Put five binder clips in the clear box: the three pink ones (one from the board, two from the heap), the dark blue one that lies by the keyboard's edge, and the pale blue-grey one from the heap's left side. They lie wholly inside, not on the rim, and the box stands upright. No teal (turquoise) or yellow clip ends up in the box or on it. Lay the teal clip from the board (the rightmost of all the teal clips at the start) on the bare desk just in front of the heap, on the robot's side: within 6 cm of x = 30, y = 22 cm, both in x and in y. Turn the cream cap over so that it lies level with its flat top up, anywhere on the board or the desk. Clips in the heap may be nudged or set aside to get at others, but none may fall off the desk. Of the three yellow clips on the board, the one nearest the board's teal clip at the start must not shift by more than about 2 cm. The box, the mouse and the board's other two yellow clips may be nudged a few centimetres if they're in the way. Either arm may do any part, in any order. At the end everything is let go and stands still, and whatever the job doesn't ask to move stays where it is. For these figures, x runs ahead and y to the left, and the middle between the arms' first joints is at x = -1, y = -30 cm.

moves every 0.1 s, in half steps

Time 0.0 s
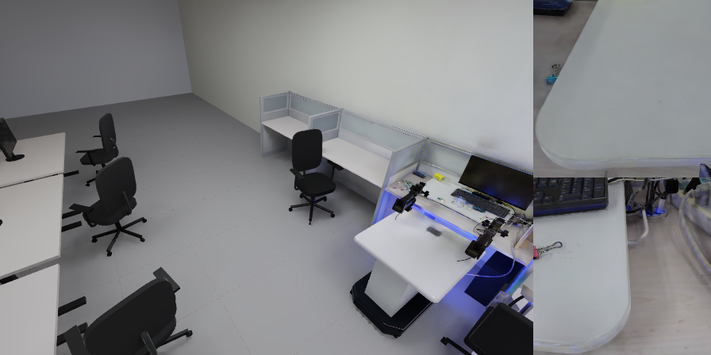C532 R981861628581528552552509415088 L894861758574528562565495424088

L496504511491498505460
L492508520481496510460
L485508543459492516466
L479510563442488520485
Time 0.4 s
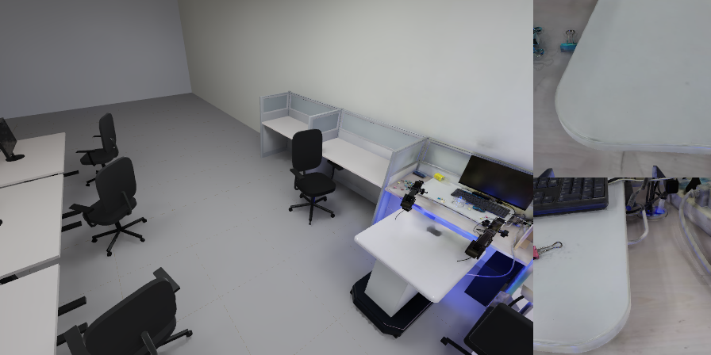C532 R981861628581528552552509415088 L890864765566547559572487431043

L472520586427480527495
L468528595417474529500
L461536607413462540500
L453540611410454548500
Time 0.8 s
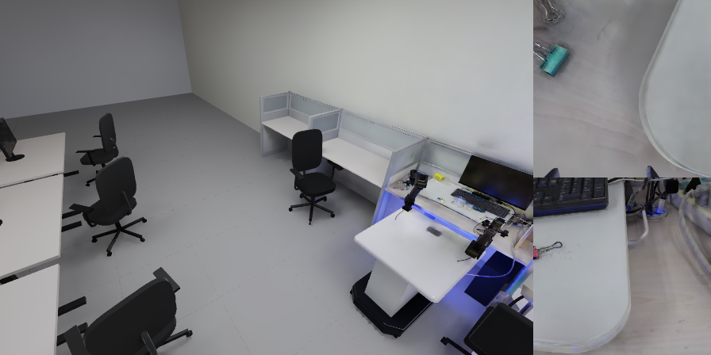C532 R981861628581528552552509415088 L885868786541584535588475459040

L448544602417450555500
L445544588425448558500
L457532554445460547500
L463520528462470534500
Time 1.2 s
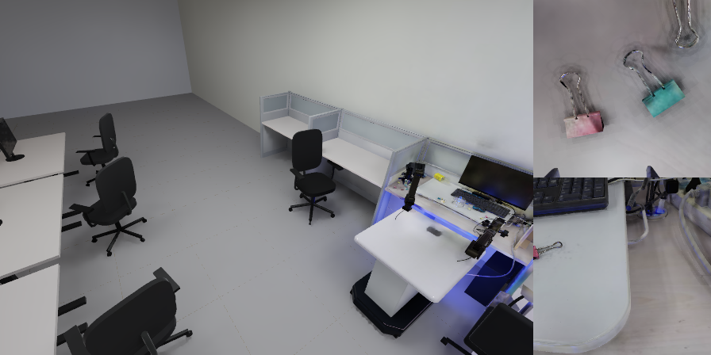C532 R981861628581528552552509415088 L878875804506600503599494492040

L477504504480484518500
L487500495490492509500
L494496489494496504500
L497498492
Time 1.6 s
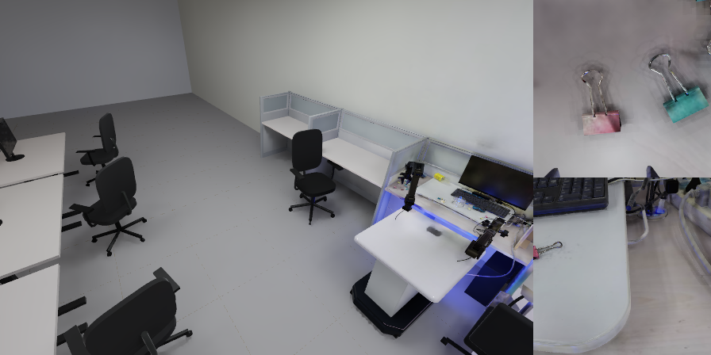C532 R981861628581528552552509415088 L876876805501600497600499497040

L496498494
L496498494
L496498494
L496498494
L496498494
L496498494
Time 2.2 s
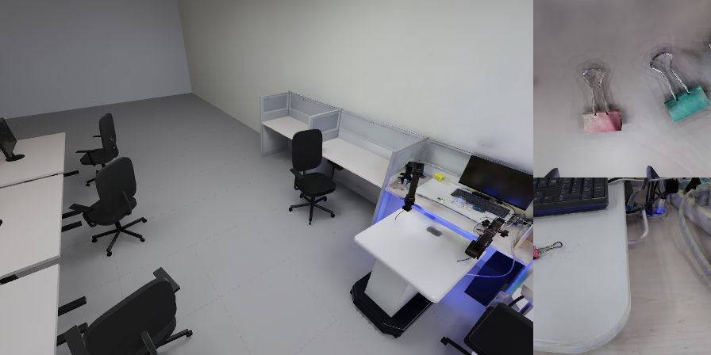C532 R981861628581528552552509415088 L876876805501600497600499497040

L498498495
hold
hold
hold
L499508497
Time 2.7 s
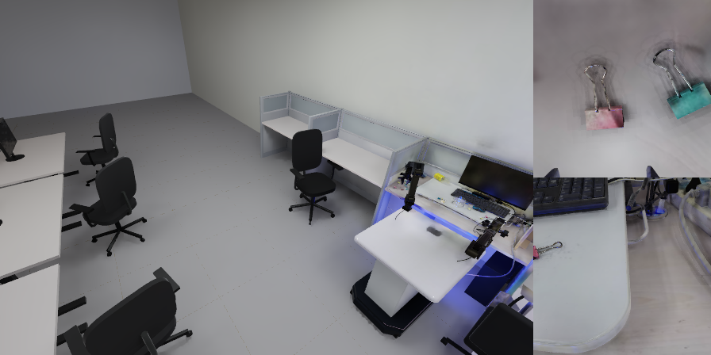C532 R981861628581528552552509415088 L875876804500600496600500498040

L499520497500496500500
L498544495502492501500
L496560494503488499500
L495560496503490499500
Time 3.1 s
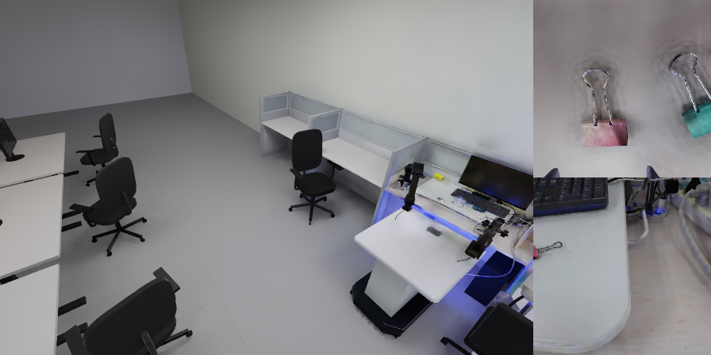C532 R981861628581528552552509415088 L875884802500600496600500502040

L496552499503492499500
L499538502
L499528502
L501518503
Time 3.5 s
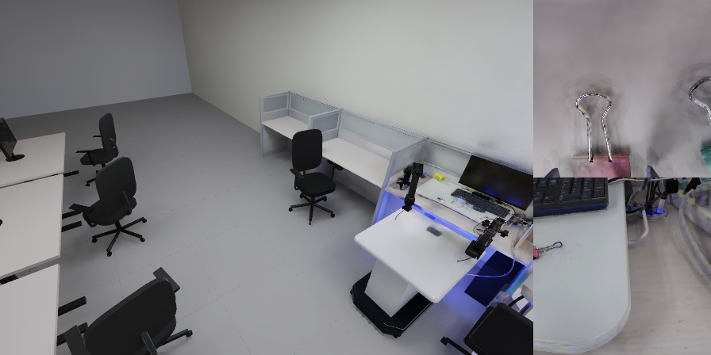C532 R981861628581528552552509415088 L874890802500600497600500505040

L499514502
L499508502500500500474
L499508502500500500474
L498508499500500500485
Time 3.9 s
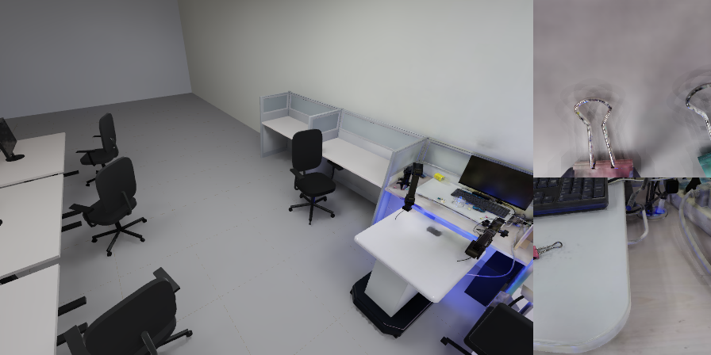C532 R981861628581528552552509415088 L875891802501600497600499505025

L496506499499500502490
L496508499499500502490
L496508499499500502490
L496496499
L498486499
L512458487500498500490
L525434476501496498490
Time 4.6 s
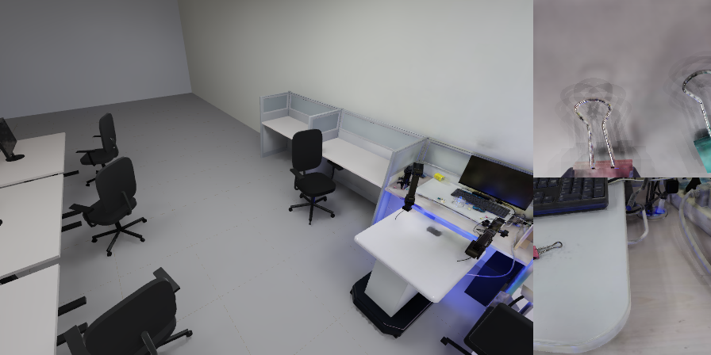C532 R981861628581528552552509415088 L876887801500600497600500506025

L551412454500492496490
L568406437499488493490
L584414420497484492490
L591424414497482490490
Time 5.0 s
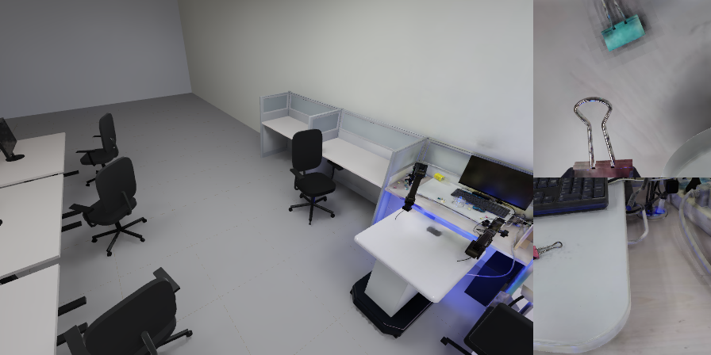C532 R981861628581528552552509415088 L889870790503600498599497511025

L596446407497480490490
L602460403497478490490
L606472403497478490490
L607476401496476490490
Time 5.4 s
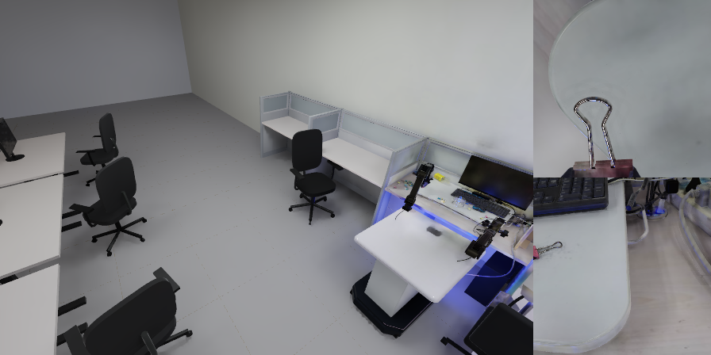C532 R981861628581528552552509415088 L909863772508600499598493521025

L606476403496476490490
L608476403496476490490
L608478403496476490490
L605480404495476491490
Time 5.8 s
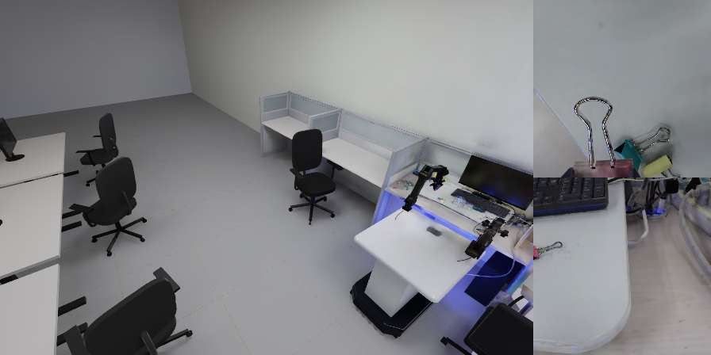C532 R981861628581528552552509415088 L929858754514599499594487532025

L605480404497476492490
L605480406497476492490
L605482406497476492490
L605482406497476492490
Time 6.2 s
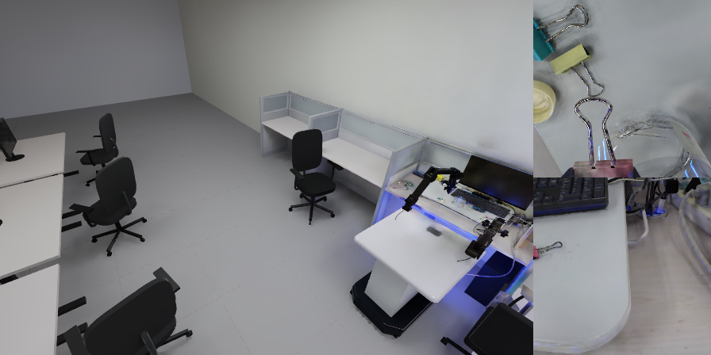C532 R981861628581528552552509415088 L951854736520598500588482543025

L599486408496478494490
L593490413496478494490
L567498436497482497490
L543502457499486497490
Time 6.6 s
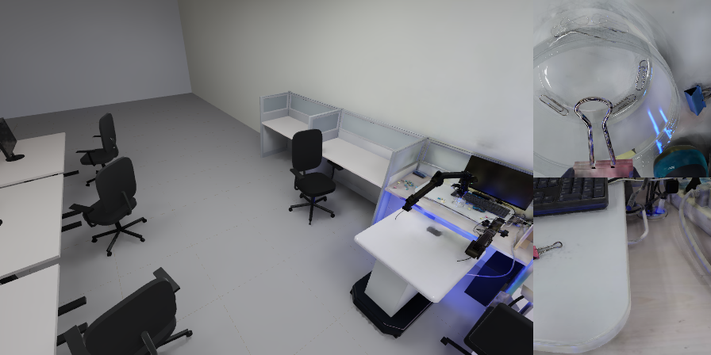C532 R981861628581528552552509415088 L967853720525597500583479552025

L517502483500492500490
L506500496
hold
hold
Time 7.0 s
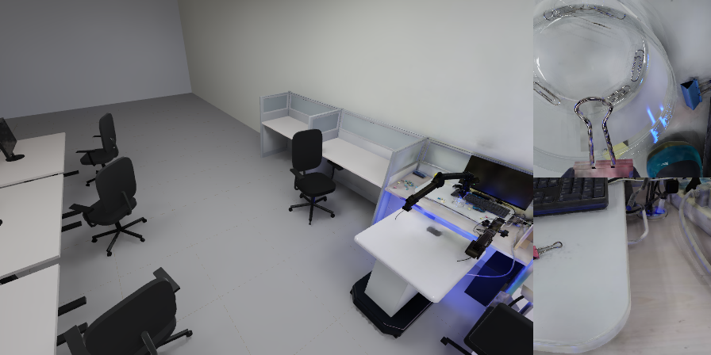C532 R981861628581528552552509415088 L969853719525597501581479554025

hold
hold
L500512504499500504490
L501524509499500508490
L497548512498500514490
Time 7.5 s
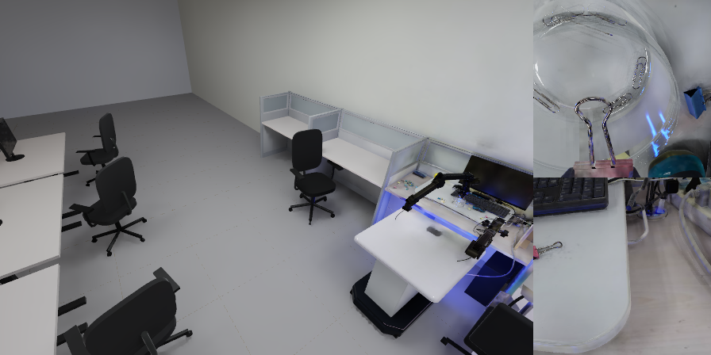C532 R981861628581528552552509415088 L969856720521598501581481555025

L494562515499500519490
L495562513497502518490
L493556512498502514490
L494536509499502508490
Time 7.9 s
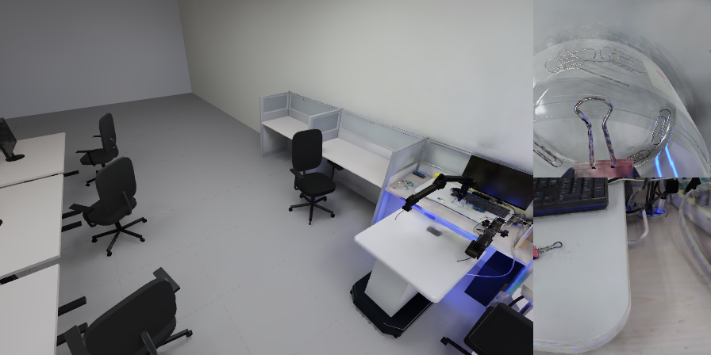C532 R981861628581528552552509415088 L968867723511599501583490556025

L497524507498502506490
L500512504499502504514
L500506500497502501509
L498500499498502499505
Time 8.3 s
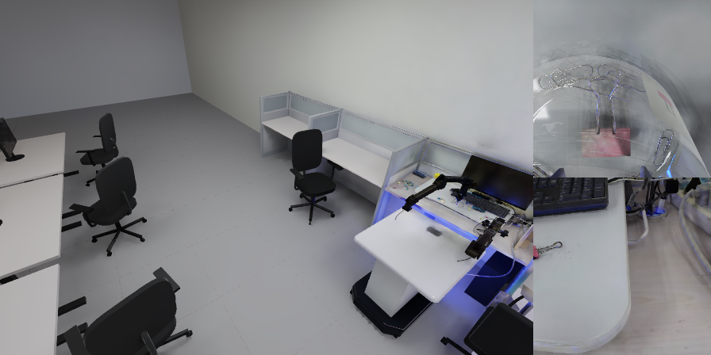C532 R981861628581528552552509415088 L968870724508600501583492556034

hold
L501494498
L501490498
L501492498
L501478498
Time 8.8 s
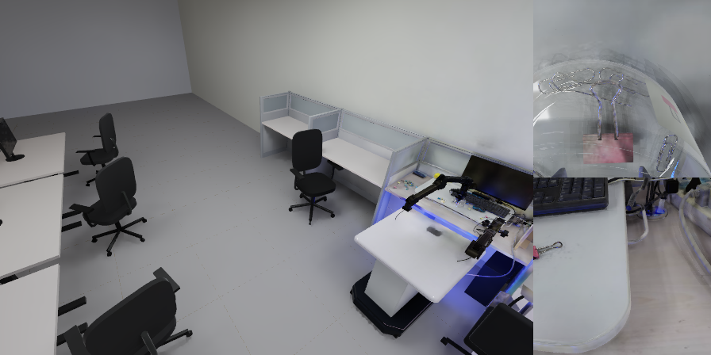C532 R981861628581528552552509415088 L968870724509600501583492555034

L501464498498502495500
L495438502499502487500
L489420506499502480500
L465416529502502479495
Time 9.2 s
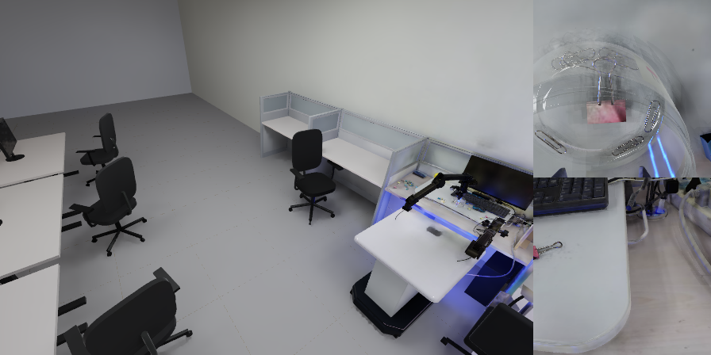C532 R981861628581528552552509415088 L966859725516599501582486555033

L440438551506500485495
R496500511497500503460 L413478577509500499500
R491502522496498505460 L400500587510502506500
R482496551490498509471 L392514592511502511500
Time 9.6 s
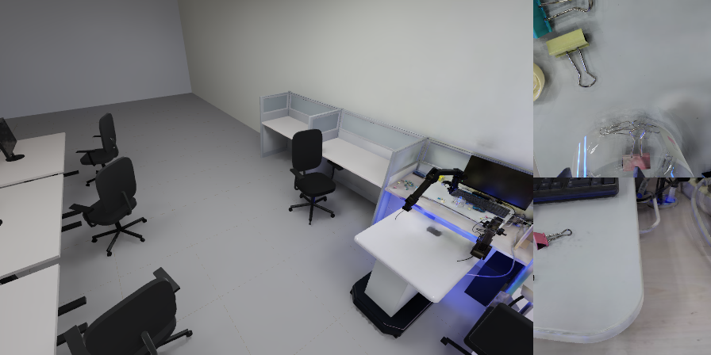C532 R978863632578534553554508416052 L948855738515599506582484556029

R472490575487500512491 L392516592513502512500
R462484601482500512500 L392516590513504512500
R458484615482502512500 L392518592513504512500
R452488625481498514500 L390518591512504513500
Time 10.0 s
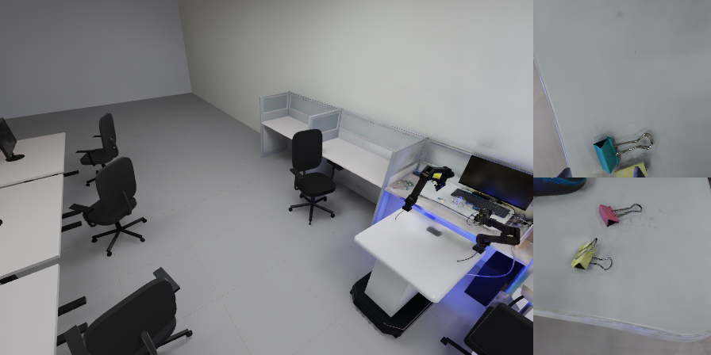C532 R969863653570550551559500419047 L927859755506599512582488556029

R448492630481498516500 L390520591514504514500
R446496629479496520500 L390520591514504514500
R445502627477494521500 L389520593514504514500
R443506626474490522500 L389520593512504513500
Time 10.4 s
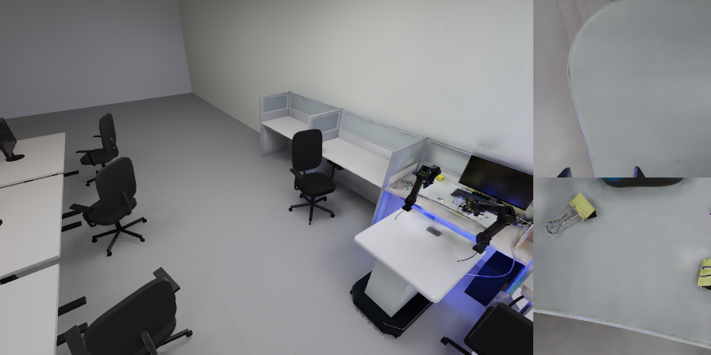C532 R959862679560565546564496423047 L905863772497598518583492556029

R438508626474488522500 L390522591512506513500
R437508624474486522500 L390526591514506514500
R438508622473486524500 L391530590514506514500
R439508620473486524500 L392534592514506514500
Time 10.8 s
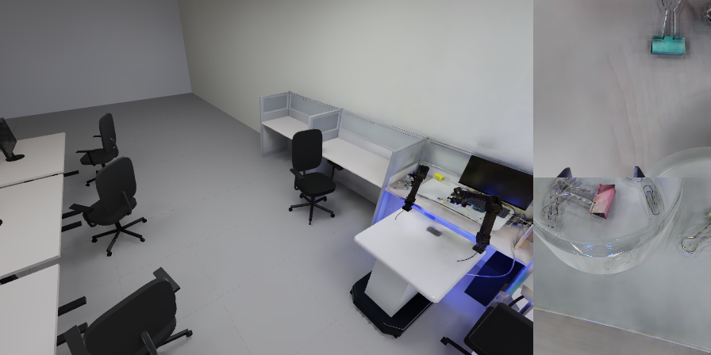C532 R947864706545580540571495430047 L884868788489596524583496556029

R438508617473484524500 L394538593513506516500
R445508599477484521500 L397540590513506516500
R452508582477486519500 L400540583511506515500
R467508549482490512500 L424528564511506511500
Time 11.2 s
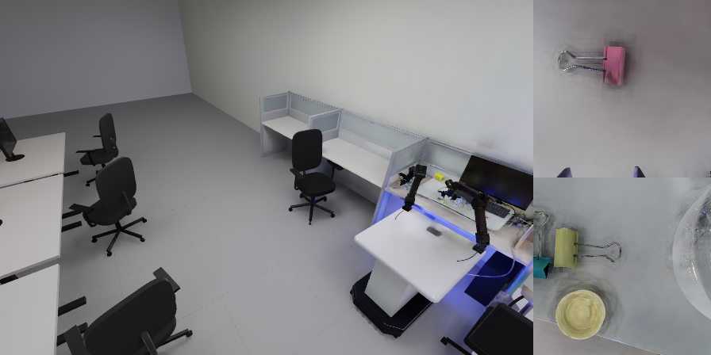C532 R938865727530589534577498437047 L865876803481594529583499555029

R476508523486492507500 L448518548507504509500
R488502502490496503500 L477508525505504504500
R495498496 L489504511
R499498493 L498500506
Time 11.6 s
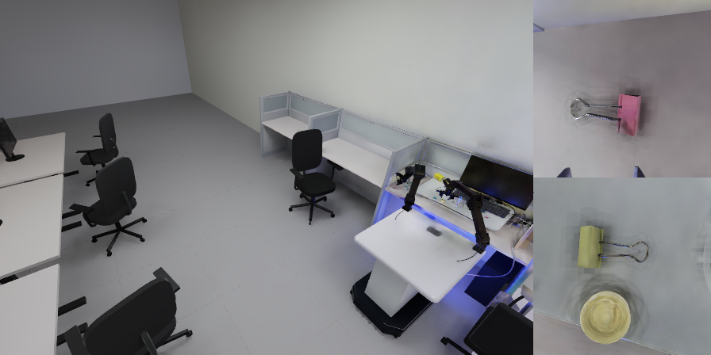C532 R936866730527591531579497438047 L860878807480593531584500554029

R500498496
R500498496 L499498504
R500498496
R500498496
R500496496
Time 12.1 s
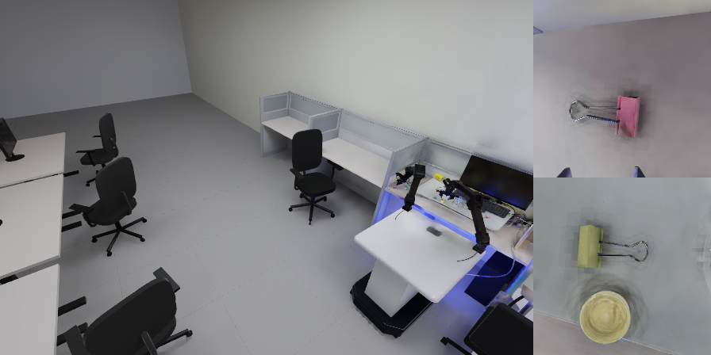C532 R936866729527591531579497439047 L860878807480593532584500554029

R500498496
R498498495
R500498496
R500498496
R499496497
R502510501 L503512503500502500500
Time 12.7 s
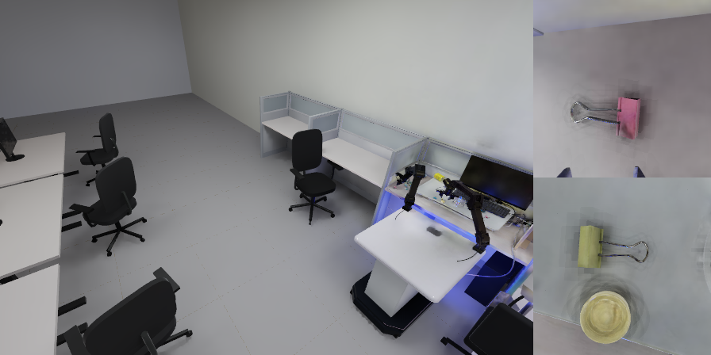C532 R935866730527591531579497439047 L860878807480592532584500554029

R505524504 L505526509500506500500
R509542510 L507548514499510502500
R514554514 L509562515499512502500
R513548512 L507554514500508500500
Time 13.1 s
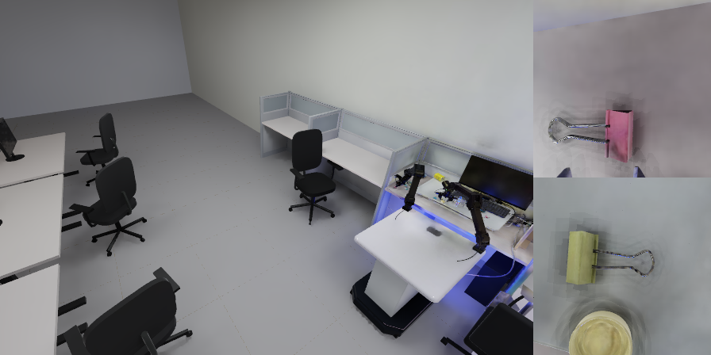C532 R937875731527592530579497439047 L860886809480592533587501549029

R509536510 L506542511
R504520506 L505526509
R503512503 L503520503
R500506500 L504512501
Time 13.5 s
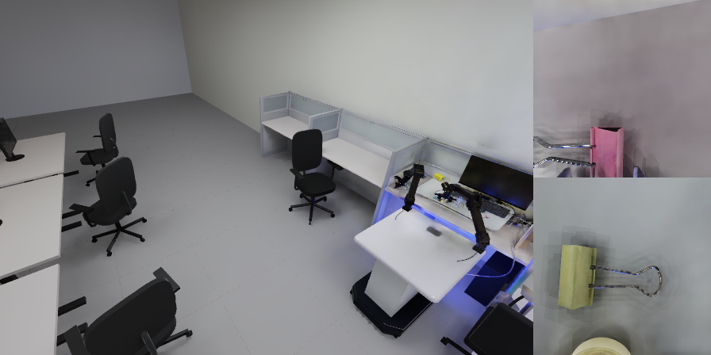C532 R938878733527591531579497439047 L861890811480592535587501549029

R500506496 L503508499
R500506494498498499473 L503508497496502499478
R500506496498500499473 L503508497496502499478
R497506497497498501484 L502508494496502499488
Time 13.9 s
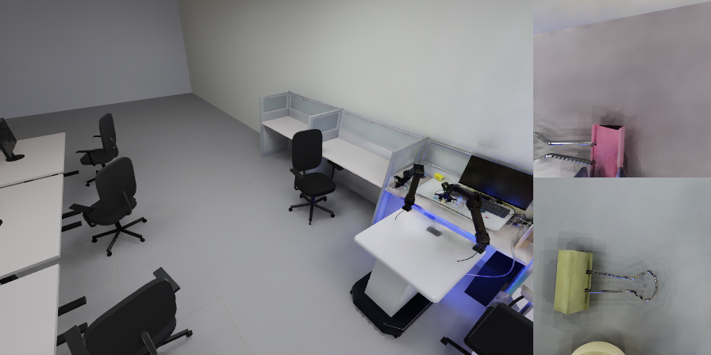C532 R939878733529590532579497438030 L861890811480592535588501548014

R496506494497498503491 L502508494497500497493
R496506494497498503491 L504508495497500497493
R496506494497500503491 L504508495497500497493
R494496493 L505498493
R493484491 L505486493
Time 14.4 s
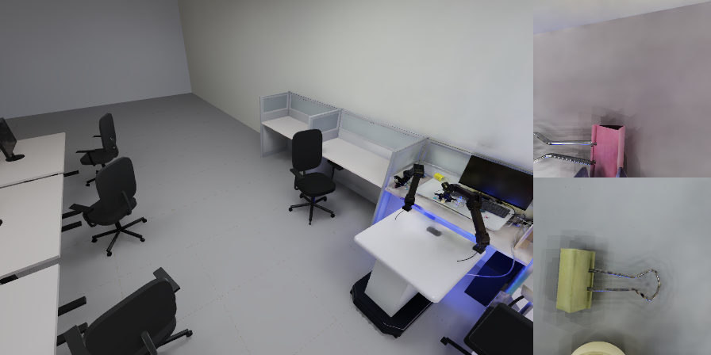C532 R938878733527591531579497439030 L861890811480592534588501548014

R502458479504502506490 L522460479494510500490
R509434471516506509490 L538434470491518501490
R526416457537512521490 L568426443486534503490
R542410448555518531490 L588432421478546506490
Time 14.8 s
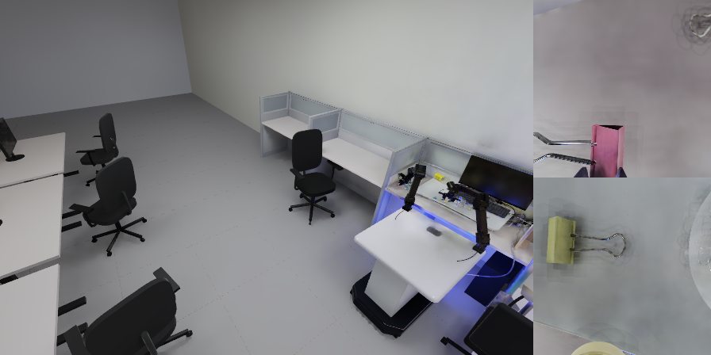C532 R940869724520589540576511436030 L869878805483593533594504535014

R562414432568524545490 L603440404475558507490
R567416424580526554490 L606446398475562507490
R572422413588522566490 L605450394476564506490
R575422410593520570490 L606454396476564506490
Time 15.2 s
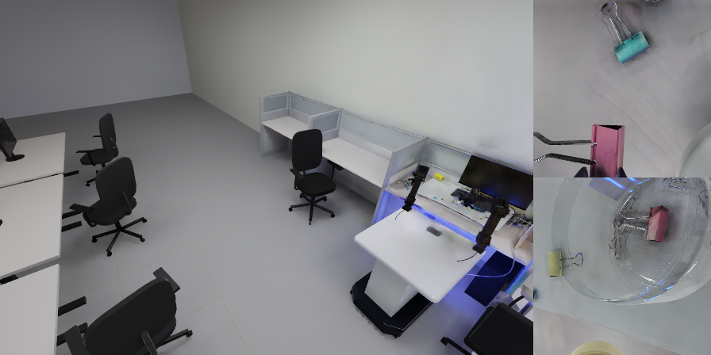C532 R955857705503566575550564442030 L890867788491596527599510495014

R568424407589512573490 L607462394478564506490
R561424406586504571490 L608468393481566505490
R549432416573496560490 L609478391481568505490
R537438424562492551490 L610478393481568503490
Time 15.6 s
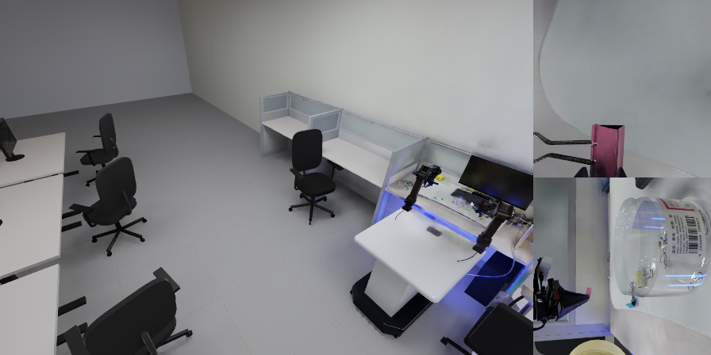C532 R968848687489522597511597479030 L911860769499598519588510453014

R519454447543492532490 L610480393484568502490
R508468464527492519490 L611478391487570501490
R502480486514494508490 L611478391487570499490
R500490494505496504490 L610478393488570497490
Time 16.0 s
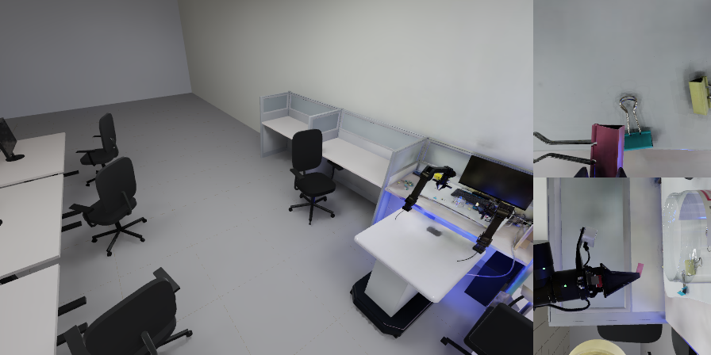C532 R971844681484505599499600495030 L934855750507599512559505419014

R499494497 L610480393491570496490
L608482393493570497490
L603488395495568496490
L597494399495566496490
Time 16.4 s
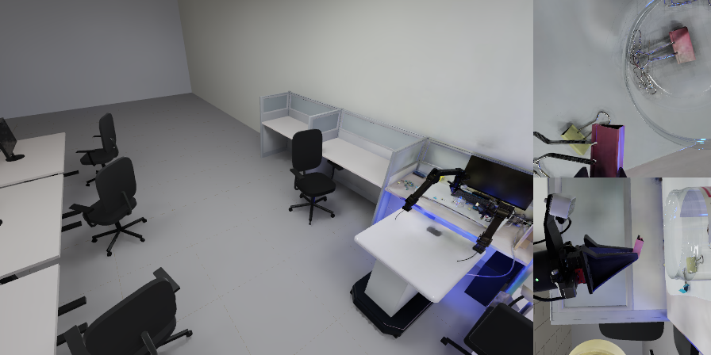C532 R970843681483505598498600495030 L955852732515599505519502402014

L571500421497552497490
L547504441496538499490
L518504471497518501490
L505504487497508501490
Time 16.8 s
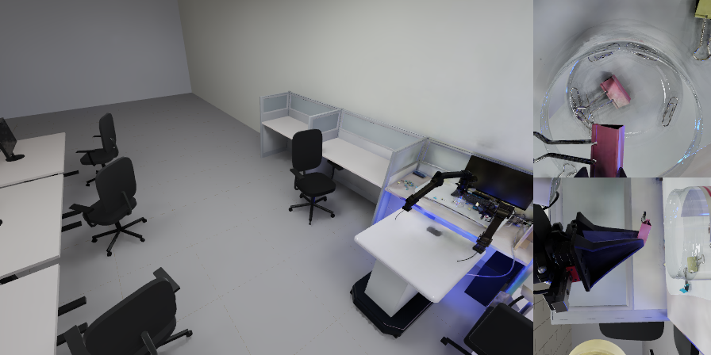C532 R970843681483505598499600495030 L964852724518598501499502400014

L497502492
L499502493
L499502491
L499500491
L499500493
L499500493
L499500493
L499500491
L499500491
L499500493
L499500493
L507508488
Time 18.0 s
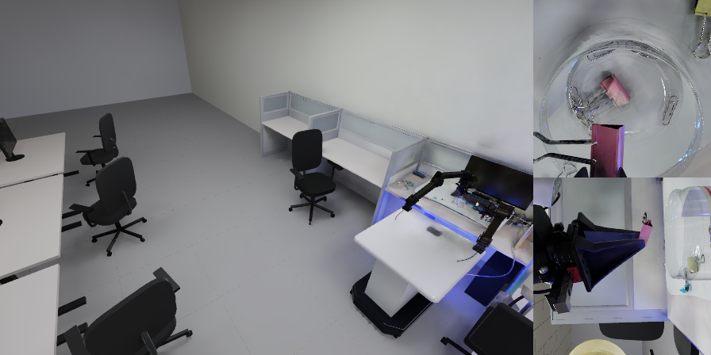C532 R970843681483505598499600495030 L964852723518598501498502400014

L514514482494500504490
L518534477494500509490
L513552477496500516490
L507560483496500520490
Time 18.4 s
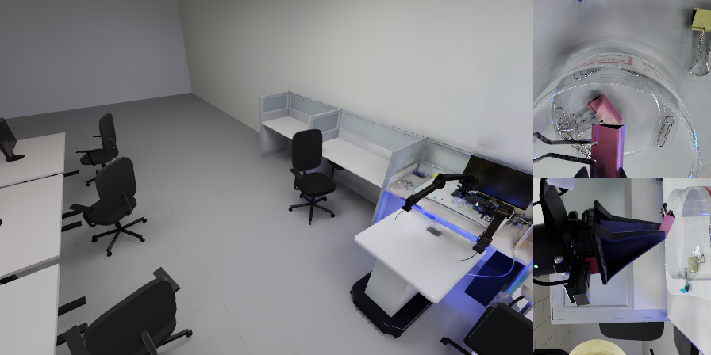C532 R970843681483505598499600495030 L968859721513599501497501400014

L499560491496500520490
L494552498495500517490
L496544500495500513490
L496532499494498509490
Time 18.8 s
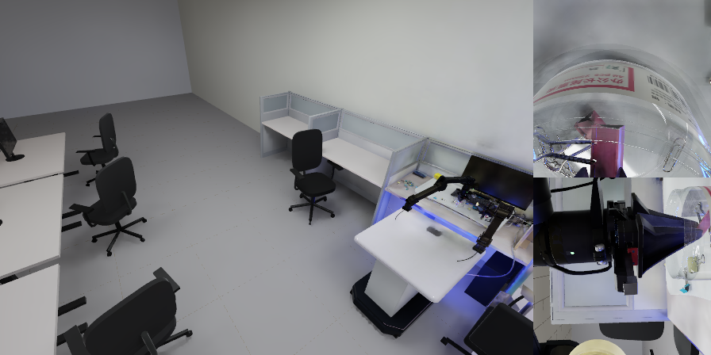C532 R970843681483505598499600495030 L967868722503600501498501400014

L497522497496500505490
L499514493497500503514
L499506491497500501509
L499504491496500500506
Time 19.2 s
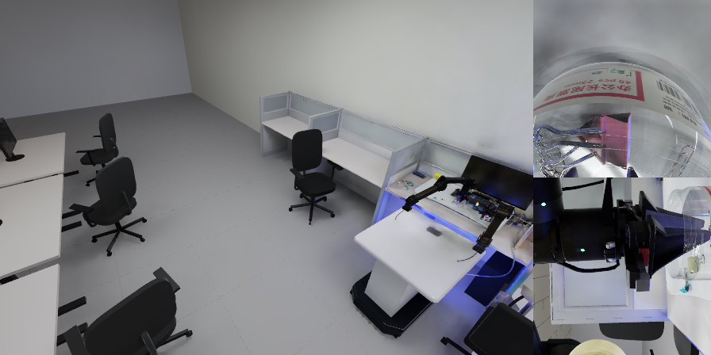C532 R970843681483505598499600495030 L967870723502600501498501400023

L499504491
L499500491
L499498493
L499484493497500497500
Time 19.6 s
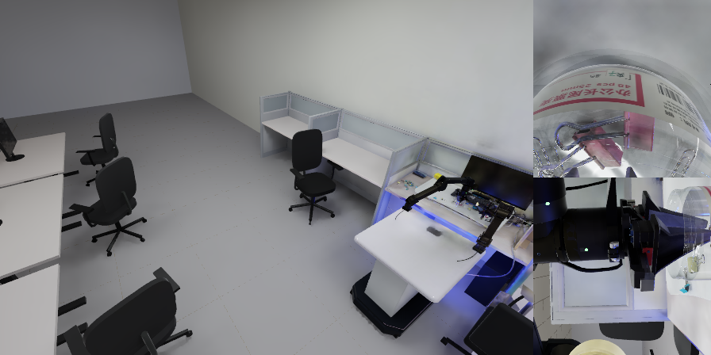C532 R970843681483505598499600495030 L967870723502600501498501400022

L501470492497500492500
L502436490492502482500
L502412486489506474500
L503416465472522463524
